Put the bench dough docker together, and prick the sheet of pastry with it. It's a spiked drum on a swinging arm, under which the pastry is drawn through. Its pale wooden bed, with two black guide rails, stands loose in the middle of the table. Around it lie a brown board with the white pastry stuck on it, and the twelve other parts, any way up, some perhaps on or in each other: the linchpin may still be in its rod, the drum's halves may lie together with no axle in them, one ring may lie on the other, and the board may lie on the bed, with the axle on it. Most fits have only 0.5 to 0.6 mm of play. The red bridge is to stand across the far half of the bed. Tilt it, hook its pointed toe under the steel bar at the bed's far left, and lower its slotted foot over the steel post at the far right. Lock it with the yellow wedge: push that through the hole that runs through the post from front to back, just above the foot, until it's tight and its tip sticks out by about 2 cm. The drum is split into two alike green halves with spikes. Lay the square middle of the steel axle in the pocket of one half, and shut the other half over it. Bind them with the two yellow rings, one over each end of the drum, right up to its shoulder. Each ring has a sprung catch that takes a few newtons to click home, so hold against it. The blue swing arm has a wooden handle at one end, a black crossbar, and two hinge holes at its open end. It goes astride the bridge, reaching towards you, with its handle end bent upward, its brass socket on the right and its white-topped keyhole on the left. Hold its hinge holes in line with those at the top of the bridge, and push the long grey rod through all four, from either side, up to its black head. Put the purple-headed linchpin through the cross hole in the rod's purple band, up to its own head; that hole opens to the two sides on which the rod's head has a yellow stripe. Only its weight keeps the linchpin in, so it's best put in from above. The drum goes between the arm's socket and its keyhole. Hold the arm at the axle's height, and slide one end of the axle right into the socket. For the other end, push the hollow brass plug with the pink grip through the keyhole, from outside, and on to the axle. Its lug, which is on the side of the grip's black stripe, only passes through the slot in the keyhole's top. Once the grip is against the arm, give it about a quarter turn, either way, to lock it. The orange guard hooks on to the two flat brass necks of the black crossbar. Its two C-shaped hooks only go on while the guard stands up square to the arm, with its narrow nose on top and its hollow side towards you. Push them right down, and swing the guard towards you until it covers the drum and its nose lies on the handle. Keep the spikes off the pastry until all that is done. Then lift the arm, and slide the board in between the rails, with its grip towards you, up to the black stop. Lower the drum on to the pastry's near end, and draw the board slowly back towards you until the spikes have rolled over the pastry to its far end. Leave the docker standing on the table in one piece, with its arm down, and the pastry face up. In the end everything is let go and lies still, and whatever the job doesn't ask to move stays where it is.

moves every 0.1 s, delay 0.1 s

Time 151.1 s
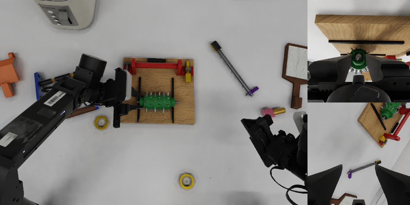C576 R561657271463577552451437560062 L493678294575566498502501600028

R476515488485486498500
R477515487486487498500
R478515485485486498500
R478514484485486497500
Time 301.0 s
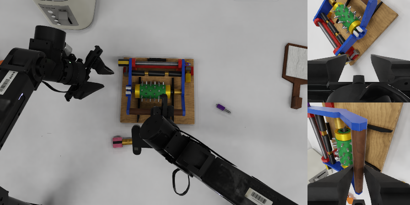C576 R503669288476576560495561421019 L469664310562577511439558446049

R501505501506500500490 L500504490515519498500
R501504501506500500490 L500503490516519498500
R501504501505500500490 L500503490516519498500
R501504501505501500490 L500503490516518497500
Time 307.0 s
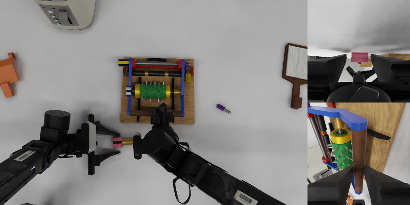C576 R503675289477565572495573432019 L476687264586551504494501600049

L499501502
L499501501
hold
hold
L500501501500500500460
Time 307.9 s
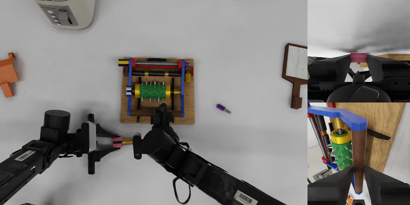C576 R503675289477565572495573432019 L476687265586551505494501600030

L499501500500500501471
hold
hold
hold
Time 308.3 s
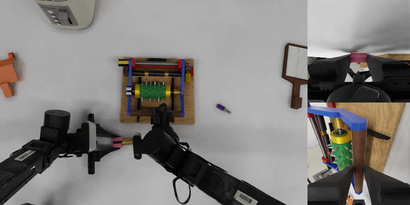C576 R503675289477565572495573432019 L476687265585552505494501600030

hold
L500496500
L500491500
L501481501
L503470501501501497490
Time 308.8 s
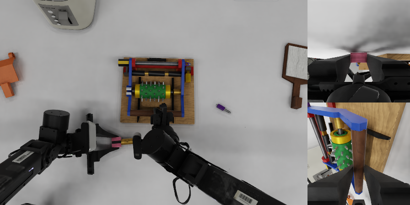C576 R503675289477565572495573432019 L475686265583555506493501600030

L503460509503503495490
L502457515504503495490
L500455524507505495490
L499456530508506495490
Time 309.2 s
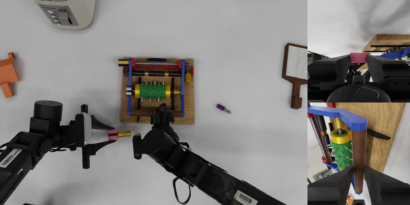C576 R503675289477565572495573432019 L474674271583556508493496600030

L497467532509506495490
L496478531509506495490
L496484530509506495490
L496491531510506494490
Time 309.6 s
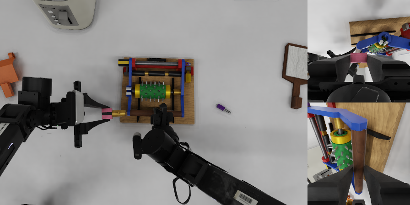C576 R503675289477565572495573432019 L470666285582556510497486599030

L495498531511506494490
L495501527510505494490
L498504522509504494490
L501506518507504494490
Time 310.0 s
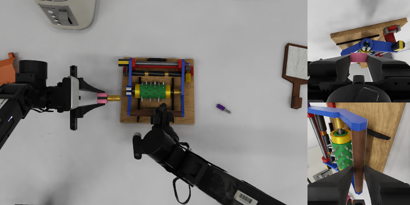C576 R503675289477565572495573432019 L466670296582555513501476597030

L502506515506503494490
L503502512505503494490
L506500509504503494490
L509499506503502493490
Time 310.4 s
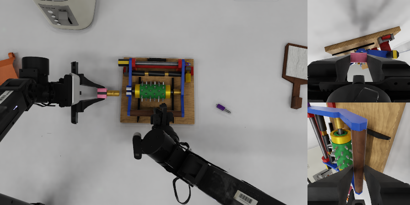C576 R503675289477565572495573432019 L465676301582555513503472596030

L510498505503502493490
L510497504502502493490
L510497503501502494490
L510497502501502494490
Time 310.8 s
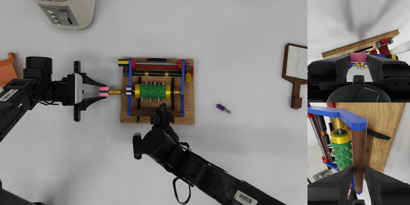C576 R503675289477565572495573432019 L466679303583554514503470595030

L510497502501502494490
L509496501501502494490
L508494500500502494490
L507493500500501494490
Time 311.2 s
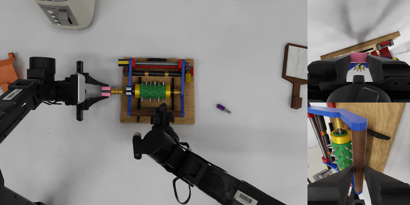C576 R503675289477565572495573432019 L467680303583554514504469595030

L507492500500501494490
L507492500501502494490
L506491500501502494490
L506491500501502494490
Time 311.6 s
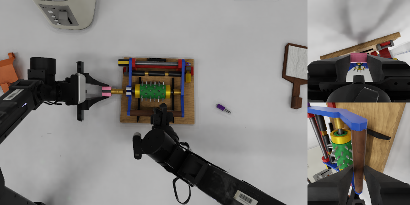C576 R503675289477565572495573432019 L467680303583554514503470595030

L505493500501502495490
L503496500
L502498500
hold
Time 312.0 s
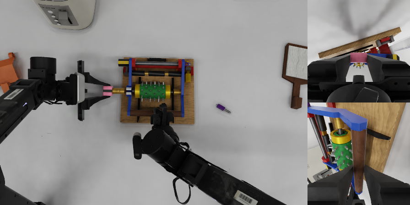C576 R503675289477565572495573432019 L468679303586550513503469595030

hold
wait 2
L501500500500500501490
L503500500
L504500500500499502490
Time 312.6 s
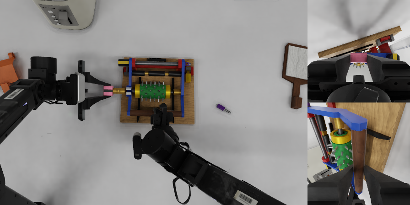C576 R503675289477565572495573432019 L469678303586549513504469595030

L505500501
L504501501
L505501501
L504500500
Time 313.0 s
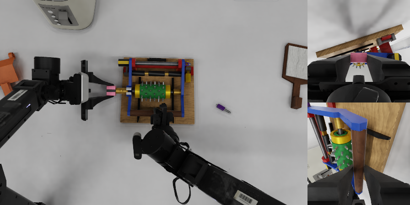C576 R503675289477565572495573432019 L471678303586550513503469595030

L504500500
hold
hold
hold
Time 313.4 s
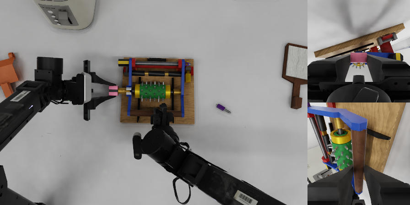C576 R503675289477565572495573432019 L473678303586550513503469595030

hold
hold
L501500500
L502500500
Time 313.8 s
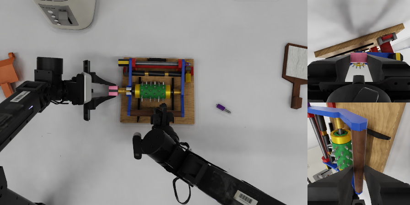C576 R503675289477565572495573432019 L473678303585551514503469595030

L504500500
L505500500
L506500501
L506500501
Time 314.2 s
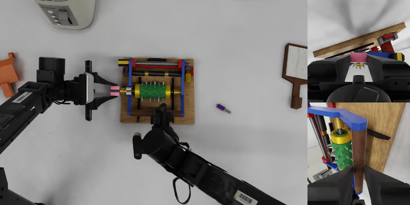C576 R503675289477565572495573432019 L474678303585551514503469595030

L505500500
L504500500
L503501500
hold
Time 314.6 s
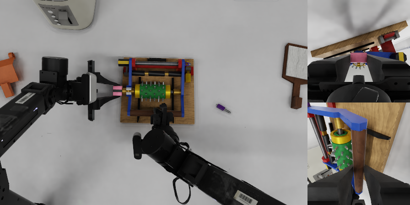C576 R503675289477565572495573432019 L476678303585551514503469595030

hold
hold
hold
R499500500 L502500500
R498499500 L503500500500501500490
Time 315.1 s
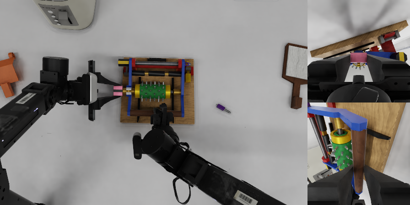C576 R503675289477565572495573432019 L476678303585551514503469595030

R498499499 L504500500
R498499499 L505499499
R497499499500499501490 L506499499500501499490
R496499499 L506499499
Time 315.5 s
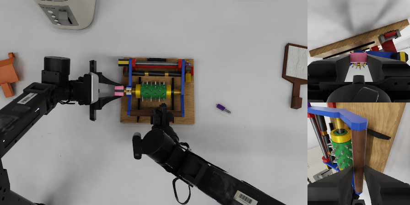C576 R503675289477565572495573432019 L477678303585551514503469595030

R496499499 L506498498500501498490
R495498499 L506498498
R495498498499498502490 L507497498500502498490
R494498498498498502490 L508496497500503498490
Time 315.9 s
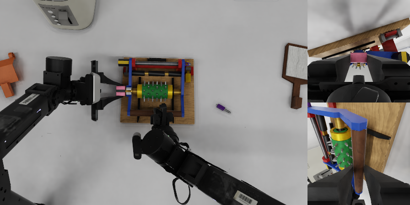C576 R503674289477565572495573432019 L478678303585550514503469595030

R493497498498497502490 L508496497500503498490
R493497497498497503490 L509495496499503497490
R494498498498497502490 L507496497499502497490
R495499498499498502490 L506497497
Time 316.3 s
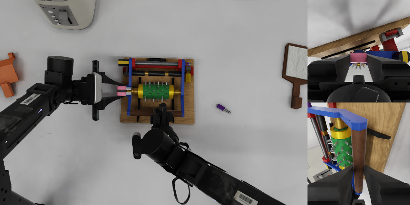C576 R503674289478566572495573432019 L479678303585551514503469595030

R496499498 L505498498500502498490
R497499499499499501490 L504498499501501499490
R497499499 L504498499
R497499499 L504498499
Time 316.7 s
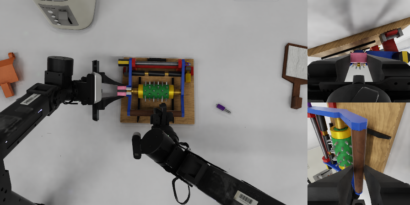C576 R503674289478566572495573432019 L479678303585551514503469595030

R497499499 L504498499
R497499499 L504498499
R497500499 L503498499
R497500499 L503499499
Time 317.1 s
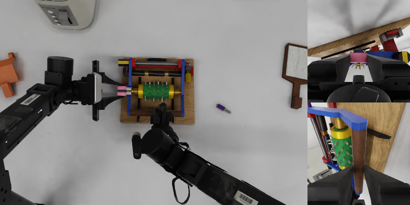C576 R503674289478566572495573432019 L479678303585551514503469595030

R497500499 L503498499
R497500499 L503498499
R497500499 L503498499
R497500499 L503498499
R497500499 L503498499
R497500499 L503499499
R497500499 L503499499
R498500499 L504498499
R498500499 L503498499
R498500499 L503498499
R498500499 L503499499
R498500499 L503498499
R498500499 L504498499
R498500499 L503499499
R498500499 L503498499
L503498499
R498500499 L503499499
L503498499
R498500499 L502498499
R498500500500499501490 L501499499
R498501500 L500499499
R497501499501499501490 L498499498500502500490
R496501499501498501490 L501498498
R497500500 L503498497
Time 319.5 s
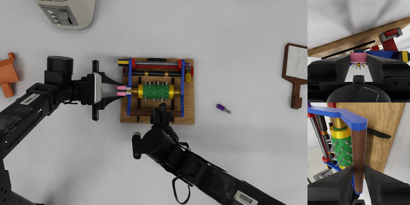C576 R503674289477566572494573432019 L479678303585551514504468595030

R497499500500498501490 L506497496499502498490
R496499499 L508496496499502497490
R494498498500498502490 L510495495500503497490
R493497499499498502490 L512494494500504496490
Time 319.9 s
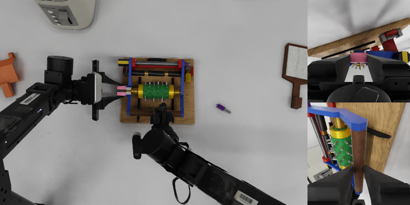C576 R503674289477566572494573432019 L479678303585551514503469595030

R492497499499497503490 L514493493500505496490
R491496498499497503490 L516492492500505495490
R493497499499498503490 L513494494500504496490
R495498499499498502490 L510495496501503497490
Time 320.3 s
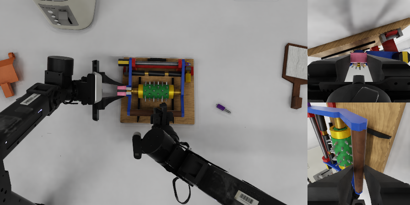C576 R503674289477566572494573431019 L479678303585552514503470595030

R496498499 L510495496501504497490
R498499500500499501490 L508497497501503498490
R500500501500500500490 L506498498501502499490
L506499499
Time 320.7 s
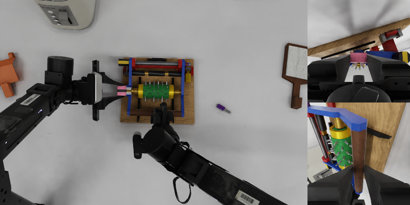C576 R503674289476566571494572431019 L479678303585551514503469595030

L506499499
L506498498
L506498498
L506499498
L506499498
L506498499
L506498499
L506499498
L505498498
R498500500 L503498498
R498500500501500500490 L502498498
R498501500 L501498497500503498490
R496500500501499501490 L503497496500503498490
R495499500 L506496495499503497490
R494498499501498502490 L509495494499504496490
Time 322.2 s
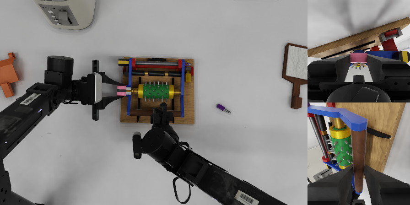C576 R503674289476566571494572431019 L479678303584552514504468595030

R493498499501498502490 L511494493499504495490
R491496498500497503490 L514492492499505495490
R489496498500496503490 L516491491500506494490
R487495497499496504490 L519490490500507493490
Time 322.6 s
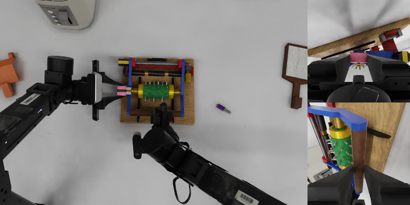C576 R503674289476566571494572431019 L479678303584552514503469595030

R486494496499495505490 L521488489500508492490
R488495497499496504490 L518490490500506494490
R491496498499497503490 L515492492500505495490
R491496497499497503490 L515492492500506495490
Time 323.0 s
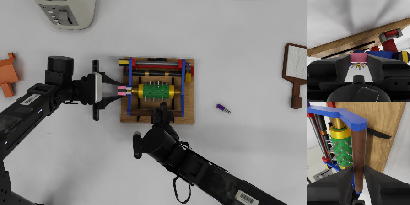C576 R503674289476566571494572431019 L479678303584552514503469595030

R493497498500498502490 L513493493500505496490
R495498499 L511495494500504497490
R496498499500499501490 L511495495500504497490
R498499500 L509497496500503498490
R500499500500500500490 L506498497500502499490
R500500500 L506499498
L506499498
L506498498
L506498498
L506498498
L506498498
L506499498
L506498498
L506498498
R500500500501500499490 L503499498
R501500500 L501500499500501500490
R502501501 L498501500
R502501501 L496502500500500501490
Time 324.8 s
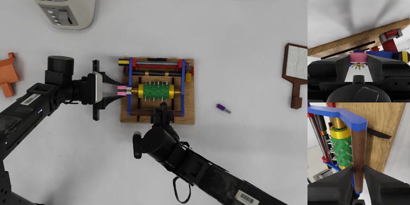C576 R503674289476566571494572431019 L479678303584552514503469595030

R502501501502501498490 L493503501
R503502501 L490504502500499501490
R504502502502501498490 L488504501
R504501502502501498490 L487503501
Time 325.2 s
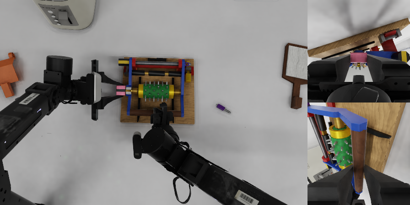C576 R503674289476566571494572431019 L478678303584552514504468595030

R504501501501501498490 L486503500
R504501501501502498490 L486502500
R504501501501502497490 L486502500499500501490
R504501501 L486502500
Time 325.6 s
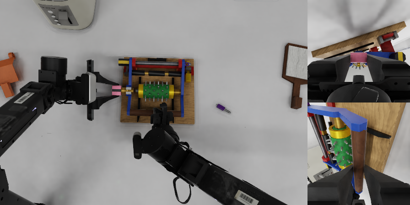C576 R503674289476565572494573431019 L475678303584552514503468595030

R504501501 L490502500
R504501501 L491502499
R504501501 L490502499
R504501501 L489502499
